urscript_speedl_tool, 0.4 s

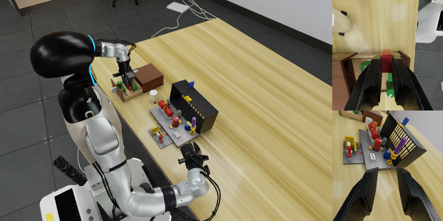R 88 670 406, -5 32 95, 90 -41 18, 27. L -173 699 744, 12 96 -26, -84 -4 -53, 11. Camera 790, 0 76 65, 100 0 0

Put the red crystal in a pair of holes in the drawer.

speedl(in_tool([0.000, 0.000, 0.000, 0.00, 0.00, 0.00]), a=5) # right
rq_move(165) # right
speedl(in_tool([-0.058, 0.020, 0.033, 0.02, -0.08, -0.04]), a=5) # left
rq_move(255) # left
